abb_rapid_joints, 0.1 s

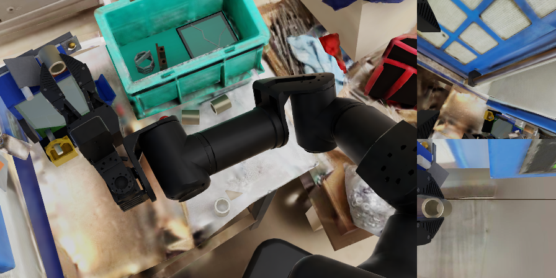R joints -35 -33 51 -109 -43 13 -82, 601 -224 278, 88 -48 -1, -48 -88 1, 28. L joints 136 39 -171 -117 -164 69 47, 265 227 540, 56 -11 -82, -18 -98 1, 108. Camera 178 19 1032, 16 -31 -94, -88 -47 0
T_ROB_R: MoveAbsJ [-35.4,-32.7,50.5,-109.0,-43.4,12.6,-82.4], vmax, fine, tool0;
T_ROB_R: g_MoveTo 28.1;
T_ROB_L: MoveAbsJ [135.5,38.7,-170.6,-117.5,-164.1,68.9,46.6], vmax, fine, tool0;
T_ROB_L: g_MoveTo 107.8;

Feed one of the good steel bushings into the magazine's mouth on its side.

T_ROB_R: MoveAbsJ [-34.3,-31.1,47.9,-107.7,-41.5,13.6,-80.1], vmax, fine, tool0;
T_ROB_R: g_MoveTo 0.0;
